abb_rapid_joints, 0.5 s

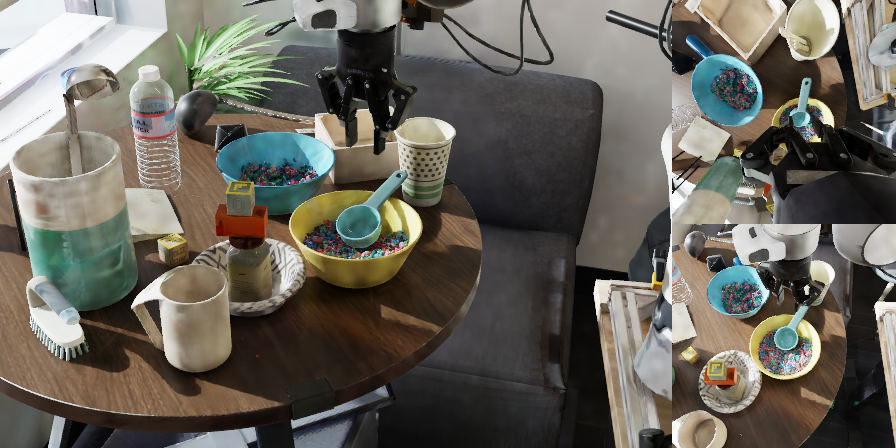R joints 17 -15 -12 -121 -5 106 -58, 479 26 158, -1 -1 -100, -92 40 0, 39. Camera 361 1142 730, 12 -84 -53, -99 -14 0
MoveAbsJ [17.0,-14.7,-11.6,-120.7,-4.8,105.6,-58.4], vmax, fine, tool0;
g_MoveTo 39.3;

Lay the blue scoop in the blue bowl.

MoveAbsJ [15.4,-19.7,-12.4,-128.4,-5.3,109.1,-56.0], vmax, fine, tool0;
g_MoveTo 40.0;
